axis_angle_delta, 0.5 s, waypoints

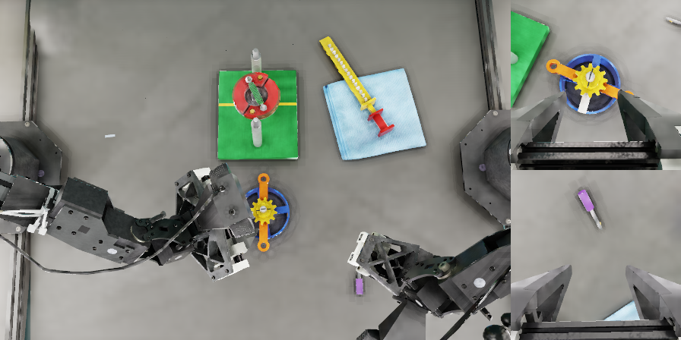R -167 -192 114, 7 12 -99, 46 88 14, 49. L -86 17 120, 23 -61 -76, -93 -38 3, 48. Camera -152 -14 805, 20 2 -98, -1 -100 -3

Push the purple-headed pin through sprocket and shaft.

right position: -6.3 1.3 -4.0; rotation: -0.28 -0.79 0.54 32.8; gripper: 4.2
left position: 0.1 0.5 -0.8; rotation: 0.80 -0.52 -0.28 1.7; gripper: 4.9
